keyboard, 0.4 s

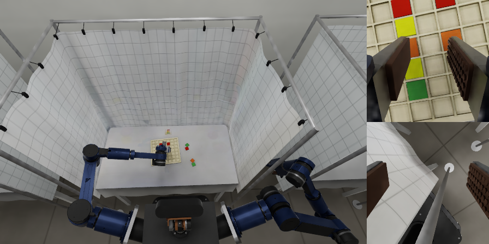R 481 1034 371, -2 96 28, 77 20 -61, 63. L -136 1267 599, -4 91 42, 100 7 -6, 32. Camera 1337, 0 83 55, 100 0 0

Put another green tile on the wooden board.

L> d33 f17 w13 k4 e10 j1
